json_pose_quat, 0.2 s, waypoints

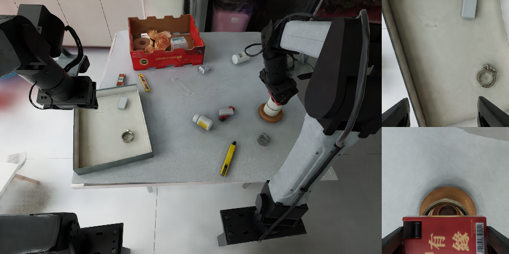R 358 -375 102, 7 -48 -88, -99 -14 0, 69. L 304 210 159, 32 -2 -95, -7 -100 0, 59. Camera -60 -1 556, 56 -12 -82, -13 -99 6
{"right": {"position": [0.358, -0.375, 0.102], "rotation": [0.165, 0.730, -0.636, 0.188], "gripper": 0.069}, "left": {"position": [0.304, 0.210, 0.159], "rotation": [0.006, 0.986, -0.034, 0.163], "gripper": 0.059}}

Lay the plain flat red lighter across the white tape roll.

{"right": {"position": [0.356, -0.379, 0.105], "rotation": [0.171, 0.719, -0.645, 0.195], "gripper": 0.057}, "left": {"rotation": [0.006, 0.986, -0.035, 0.162]}}
